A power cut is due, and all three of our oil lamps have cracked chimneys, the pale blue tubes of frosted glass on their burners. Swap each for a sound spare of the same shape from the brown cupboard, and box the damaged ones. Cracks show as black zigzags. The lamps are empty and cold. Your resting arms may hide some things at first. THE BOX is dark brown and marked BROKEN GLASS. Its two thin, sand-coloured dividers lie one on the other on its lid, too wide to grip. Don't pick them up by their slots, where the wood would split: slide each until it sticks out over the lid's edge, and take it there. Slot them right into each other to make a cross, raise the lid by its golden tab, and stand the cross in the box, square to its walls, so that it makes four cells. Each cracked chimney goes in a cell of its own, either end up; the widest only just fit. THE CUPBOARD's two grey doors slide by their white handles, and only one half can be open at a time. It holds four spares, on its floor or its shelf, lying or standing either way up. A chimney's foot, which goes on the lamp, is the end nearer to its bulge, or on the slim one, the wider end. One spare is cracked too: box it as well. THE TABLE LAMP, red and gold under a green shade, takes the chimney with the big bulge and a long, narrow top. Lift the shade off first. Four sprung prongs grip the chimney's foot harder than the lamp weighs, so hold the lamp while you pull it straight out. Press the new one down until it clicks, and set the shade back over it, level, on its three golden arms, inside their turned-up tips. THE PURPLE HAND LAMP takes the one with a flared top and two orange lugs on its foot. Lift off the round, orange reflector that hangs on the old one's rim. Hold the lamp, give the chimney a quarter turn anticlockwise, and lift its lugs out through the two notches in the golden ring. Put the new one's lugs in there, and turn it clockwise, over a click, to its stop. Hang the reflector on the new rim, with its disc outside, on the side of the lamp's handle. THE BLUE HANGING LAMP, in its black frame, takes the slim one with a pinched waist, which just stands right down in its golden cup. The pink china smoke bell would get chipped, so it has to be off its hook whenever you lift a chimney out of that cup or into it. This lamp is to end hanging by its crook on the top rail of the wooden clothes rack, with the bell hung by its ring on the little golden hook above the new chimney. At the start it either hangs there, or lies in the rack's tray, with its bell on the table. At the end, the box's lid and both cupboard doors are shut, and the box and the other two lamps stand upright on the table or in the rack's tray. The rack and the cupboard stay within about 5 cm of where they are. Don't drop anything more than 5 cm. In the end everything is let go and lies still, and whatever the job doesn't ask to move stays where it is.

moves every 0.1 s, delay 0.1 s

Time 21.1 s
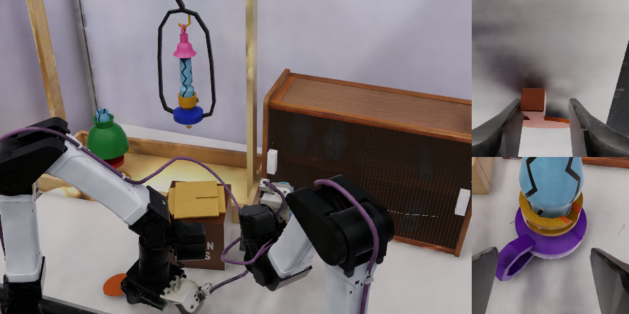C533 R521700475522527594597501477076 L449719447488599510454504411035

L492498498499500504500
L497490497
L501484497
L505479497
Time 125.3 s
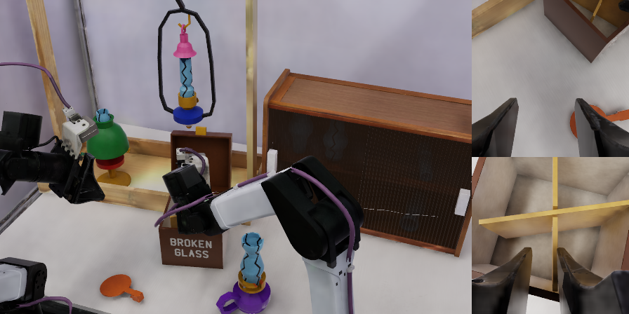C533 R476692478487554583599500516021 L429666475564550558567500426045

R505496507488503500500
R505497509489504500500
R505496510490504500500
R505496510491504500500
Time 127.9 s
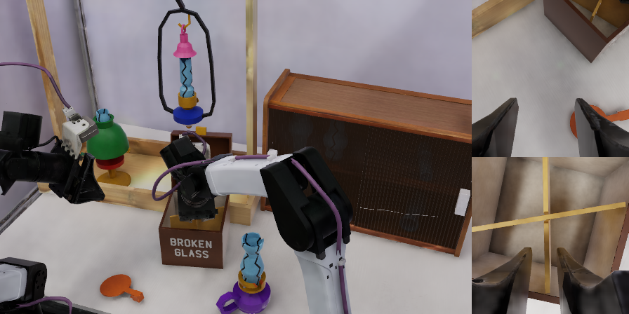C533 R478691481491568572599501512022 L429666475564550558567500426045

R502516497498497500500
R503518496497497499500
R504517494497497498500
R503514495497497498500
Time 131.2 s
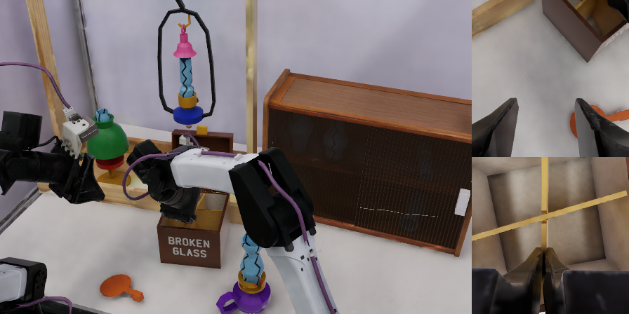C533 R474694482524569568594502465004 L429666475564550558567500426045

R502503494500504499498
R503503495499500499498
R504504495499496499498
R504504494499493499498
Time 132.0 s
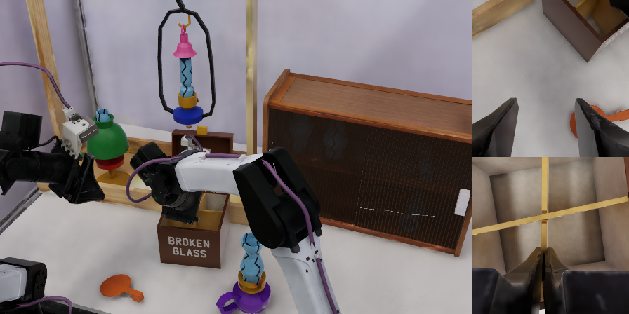C533 R475694482516568572597504475004 L429666475564550558567500426045

R503504494497484497498
R503504494497485497498
R502504494497488497498
R502504494497492497498
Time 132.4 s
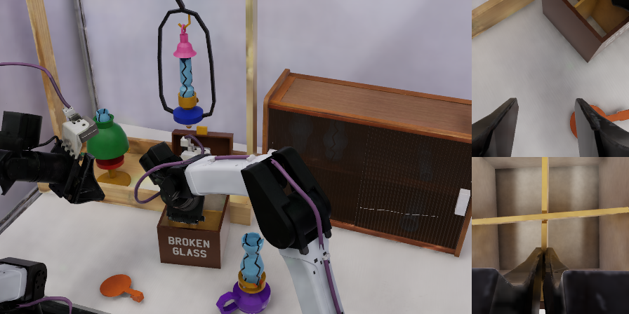C533 R475694482509567573599503486004 L429666475564550558567500426045

R502504494497495498498
R502504494497497498498
R502504494497498499498
R502504493497498499498
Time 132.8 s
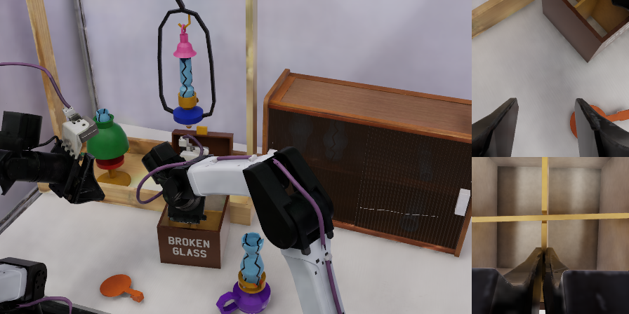C533 R475694482507567573599502489004 L429666475564550558567500426045

R502504493497498499498
R502504494497499499498
R502504494497499499498
R502504494497499499498
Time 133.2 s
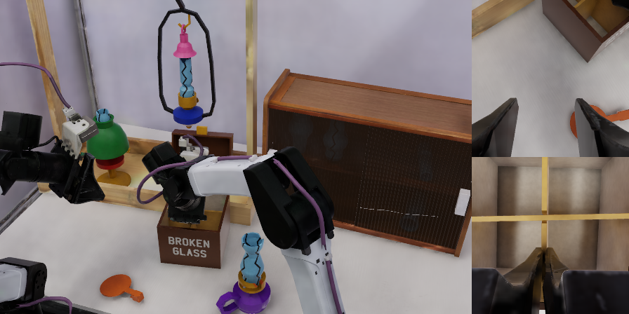C533 R475694482507567574599502489004 L429666475564550558567500426045

R502503495
R501502497499500499498
R501502498
R501501500500500500498
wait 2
R500502499500500500519
R501501499500500500519
R501501499500500500517
R500495503
R499493504
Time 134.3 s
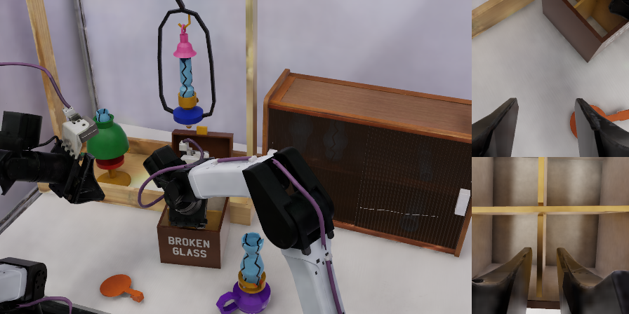C533 R476696481506569572599501490022 L429666475564550558567500426045

R499493504
R499493504
R499493504
R499493504
R498486501
R497479497
R497471493
R500466489
R506463482500503500500
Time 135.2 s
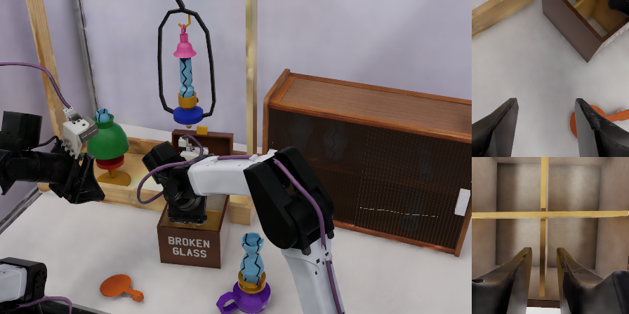C533 R476693481507569572599501489022 L429666475564550558567500426045

R509460476500504501500
R515458468498506502540
R520459464497507502540
R519466468496507502529
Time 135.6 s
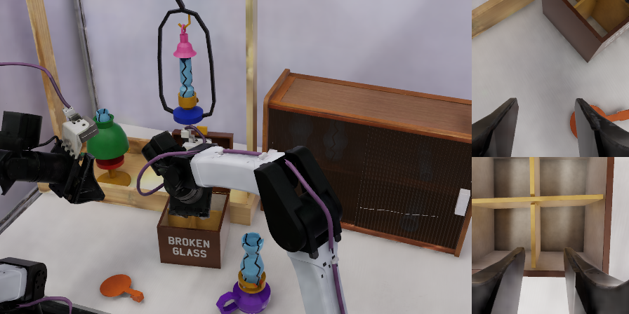C533 R479684476509570571599502486060 L429666475564550558567500426045

R520468466496507502500 L510504494500502500491
R521469464495507502500 L520507489500504500491
R522468460494507502500 L528510485500505500493
R525465458495509503500 L531516484500502500500
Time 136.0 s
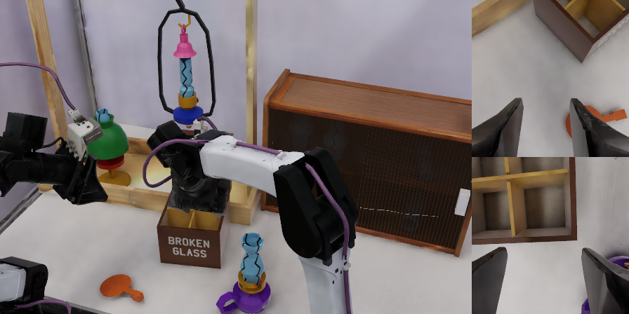C533 R484676468513573568598502479062 L435667471568550553561501421037

R527465457496510503500 L529520489500498500500
R529470457495511503500 L529522492500496500500
R531479457495511502500 L528522495501494499500
R532487459495512501500 L529522497502493499500
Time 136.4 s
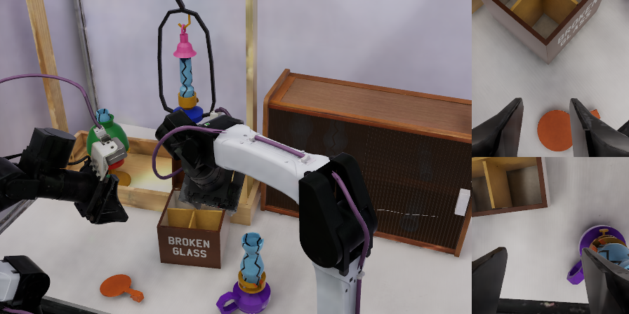C533 R492666458516575564595506469062 L447675463571552546554501416037

R531493459495512500500 L530524497502493499500
R530505461493511498500 L530524495502494498500
R528515462492510496500 L530523494503494497500
R526521465492509496500 L530520492503495496500
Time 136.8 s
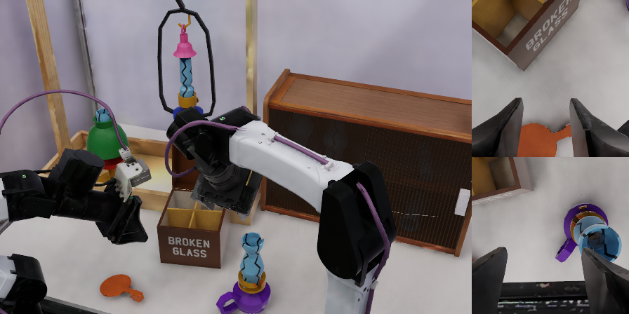C533 R498666449520578560591507460062 L457685458571555544551503414037

R523522469492508496500 L530520490503495495500
R520519472493507497500 L530519488503496493500
R518518474494506497500 L529519486503496493500
R514514478495505497500 L528519484502497491500
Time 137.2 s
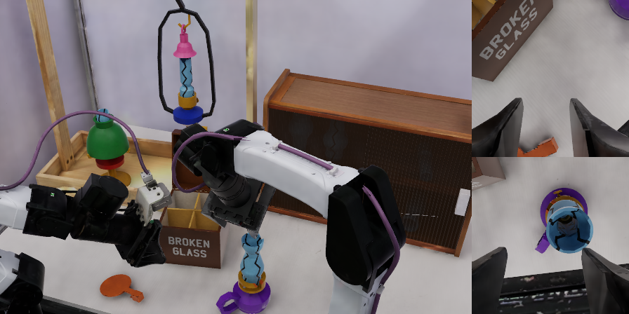C533 R502670445525580555589504454062 L465693452571555543549504413037

R510509482496503498500 L529517483502497490500
R507504486497502498500 L527516483501498490500
R506504487497501498500 L528514481501498489500
R506504487497500498500 L530511481501498487500
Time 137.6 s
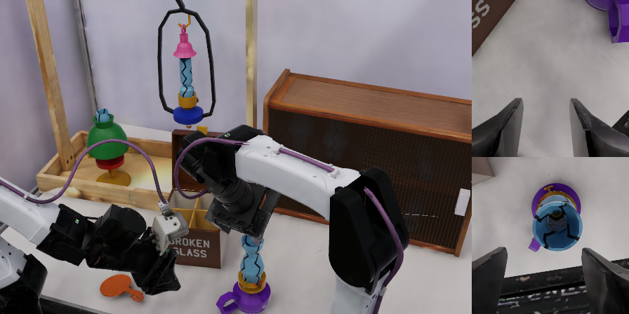C533 R503671443526580554588503452062 L473703443574554541546505411037

R506504487497500498500 L527509483500497487500
R506503488497500498500 L524506486501496487500
R505502492497500498500 L522499490501495486500
R503502496 L520497492501494487500
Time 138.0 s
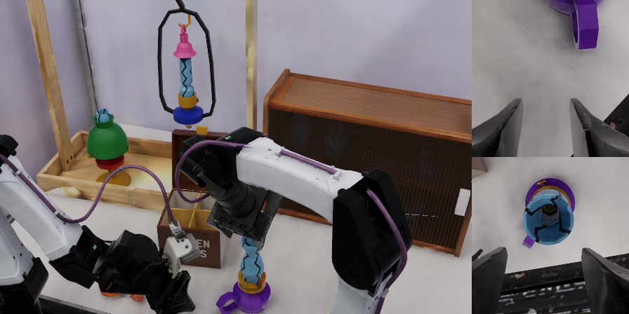C533 R505672441528581552588501452062 L479708438577550540544503410037

R501502498 L516497495501494489500
L512494498501495491500
L511492499501495491500
R498501501 L511490500501494491500
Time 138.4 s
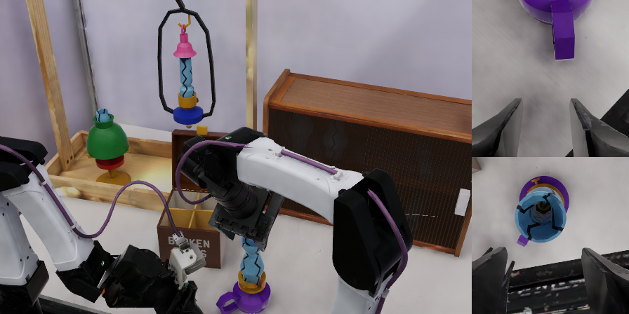C533 R505672440528581551588500452062 L483710436579546541546501411037

R498501501 L512492499502494492500
R498501501 L512493499502494493500
R499501501 L514491498502494492500
L513489499502494492500
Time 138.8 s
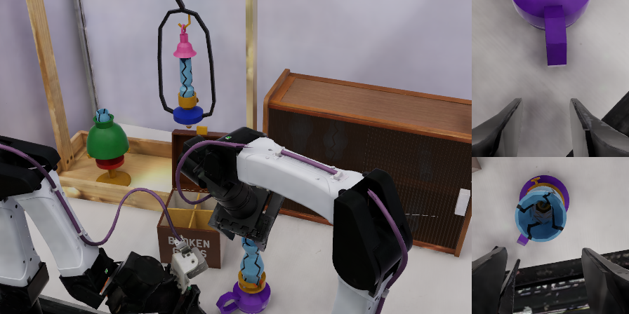C533 R505672440528581551588500452062 L485711435579543544548502412037

L510489500501495493500
L507490502501495494500
L505490502500496495500
L504492502500497496500
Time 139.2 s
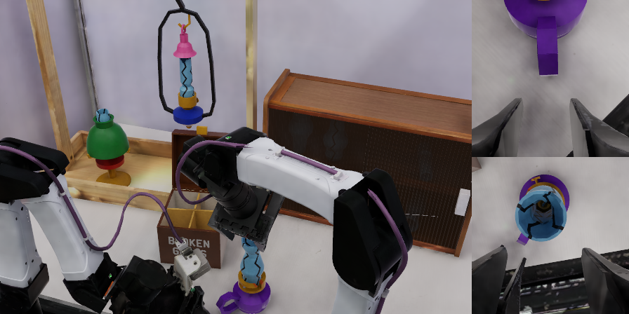C533 R505672440528581551588500452062 L486710434579540546550501413037

L503492501500497496500
L503492501500497496500
L503493501500497497500
L502495501
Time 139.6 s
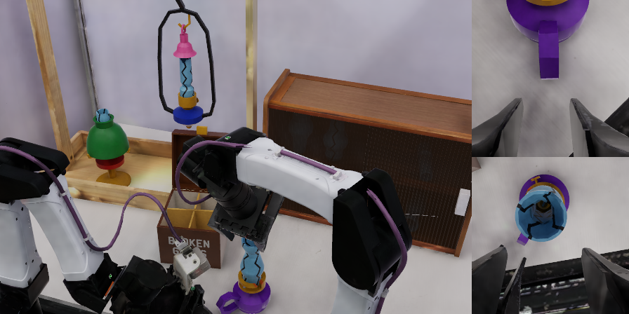C533 R505672440528581551588500452062 L487709434579538547551500414037

L501497501
hold
hold
hold
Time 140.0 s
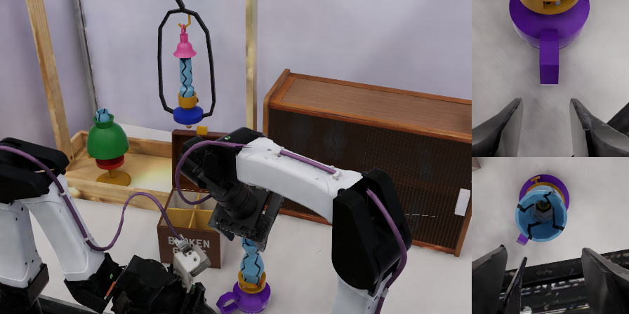C533 R505672440528581551588500452062 L487708435579537549553500415037

R501503504 L502501502501501499500
R503506507 L504502504502500498500
R504510509501499500500 L507503505503500496500
R506514510 L507507507504500497500
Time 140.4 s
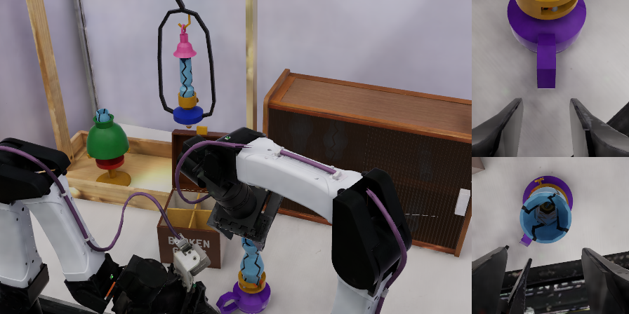C533 R505674442528581552588501452062 L489709434580535548552497415037

R506516510 L508506508505500496500
R505515511 L509503508505500496500
R504514511 L509501510505500495500
R504513510 L510500511505500496500
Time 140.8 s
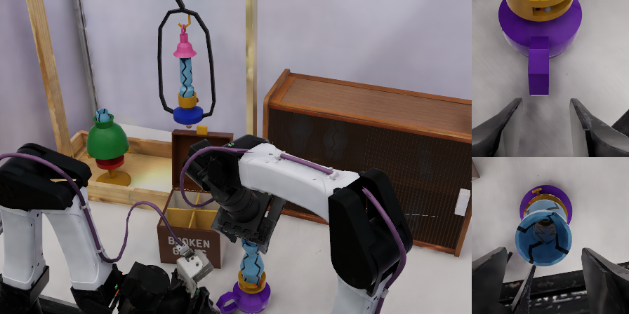C533 R507678445528581552588500452062 L491711435582530549552498415037

R502509507 L512500512504500497500
R501506504 L514501512504500498500
R501503502 L515501510503501499500
R502503500 L514503508503502500500
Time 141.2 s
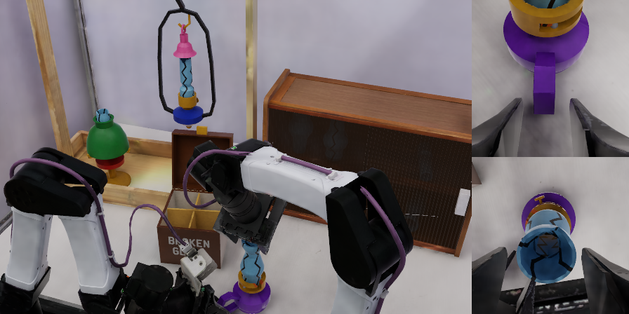C533 R507679446527581553588501453062 L495711438581527552554497416037

R502503500 L509504505502503501500
R502503499 L505503503502503502500
R502502500500500500461 L502504502502503502500
R501501500500500500461 L501504501502503502500
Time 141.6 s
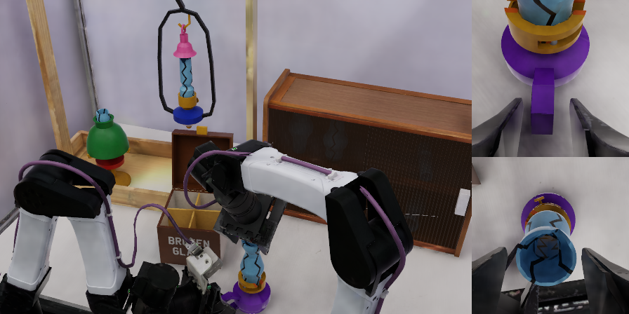C533 R507680446527581552588501453051 L497711439582526552554497416037

R501500500500500500471 L501503502502503502500
R500500500500500500481 L501504502502502503500
R500500500500500500480 L500504502501502503500
R500500500500500500480 L500504500
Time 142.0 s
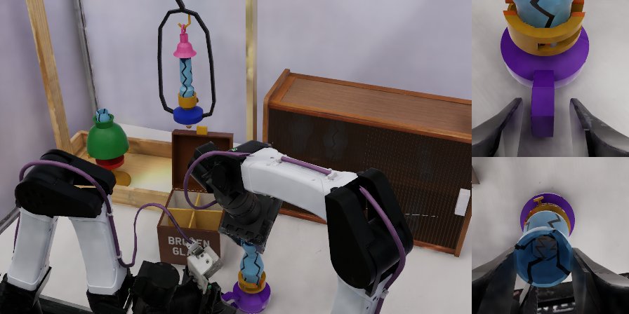C533 R507680446527581552588500453043 L497711439582526551553498415037

L500503500
R500500500 L499503500
L499502500500500501470
L499502501500499501470
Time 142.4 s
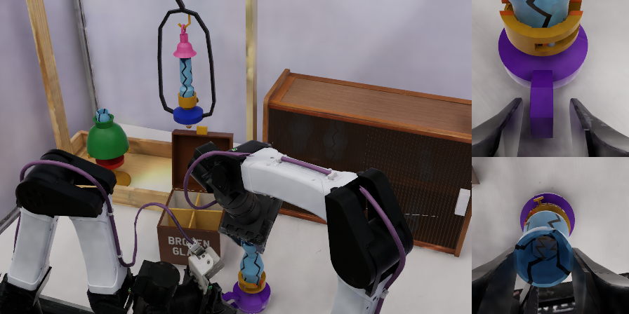C533 R507680446527581552588500453043 L497711439583526550552499414027

L499502501500499501480
L499502500500500501493
L499502500500500501492
L499502500500500501492
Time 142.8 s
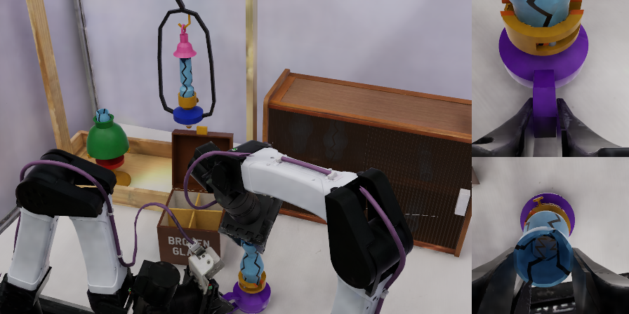C533 R507680446527581552588500453043 L497711439583526550552499415015

L499502500
L499502500
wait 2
R500500500500497500490
R500500500500494500490
R500500500500488500490
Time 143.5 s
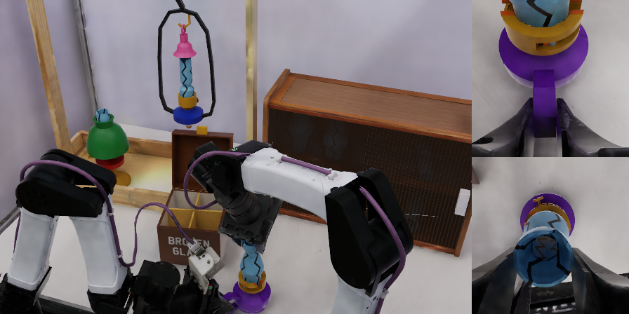C533 R507680446526581553590500456043 L497711439583526550552499415015

R499500500500484500490
R499500500500480500490
R498500500500478499490
R497500500500476499490
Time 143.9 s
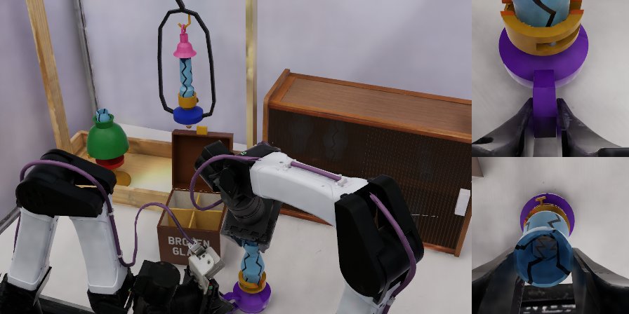C533 R508680446516581557596502471043 L497711439583526550552499415015

R497500501500475499490
R497500501500475499490 L499502500
R497500500500474499490
R496500500500474498490
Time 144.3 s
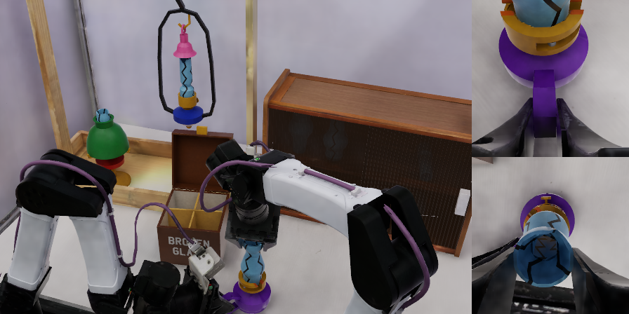C533 R508680446505581559599502489043 L497711439583526550552499415015

R496500500500474498490
R496500500500474498490
R497500500501474499490
R497500500501474499490
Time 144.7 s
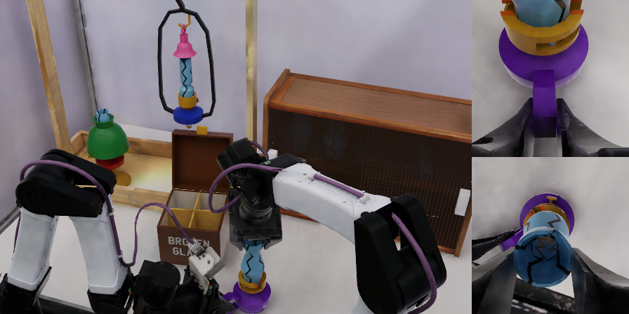C533 R508680446492581558599501512043 L497711439583526550552499415015

R496500500501474499490
R496499500501474498490
R496500500501474498490
R496500499501474499490
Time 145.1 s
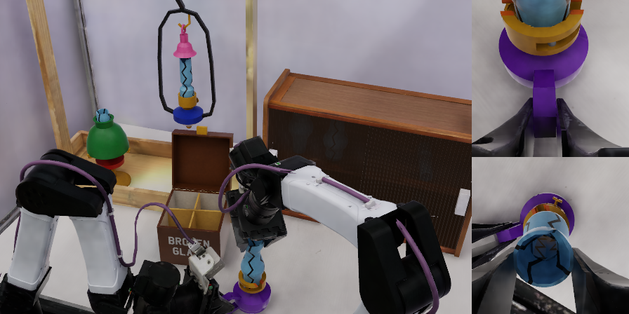C533 R507680446479581555594501533043 L497711439583526550552499415015

R497500499501473499490
R497500499501473499490
R497500499502473499490
R497500498502473499490
